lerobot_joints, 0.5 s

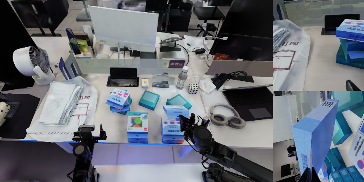R joints 53 39 28 -8 36 106, 246 -157 220, 93 24 -29, -30 2 -95, 2. L joints 4 1 1 -6 0 5, 244 313 142, 99 5 -15, 4 -100 -7, 88. Camera -99 62 858, 63 1 -77, -1 -100 -2
{"right_j1.pos": 52.7, "right_j2.pos": 38.6, "right_j3.pos": 28.0, "right_j4.pos": -8.1, "right_j5.pos": 36.0, "right_j6.pos": 106.3, "right_grip.pos": 2, "left_j1.pos": 3.7, "left_j2.pos": 1.3, "left_j3.pos": 0.6, "left_j4.pos": -5.8, "left_j5.pos": 0.2, "left_j6.pos": 4.6, "left_grip.pos": 100}

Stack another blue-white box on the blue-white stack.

{"right_j1.pos": 73.6, "right_j2.pos": 39.6, "right_j3.pos": 25.5, "right_j4.pos": -21.2, "right_j5.pos": 53.8, "right_j6.pos": 126.4, "right_grip.pos": 0, "left_j1.pos": 3.7, "left_j2.pos": 1.3, "left_j3.pos": 0.6, "left_j4.pos": -5.8, "left_j5.pos": 0.2, "left_j6.pos": 4.6, "left_grip.pos": 100}
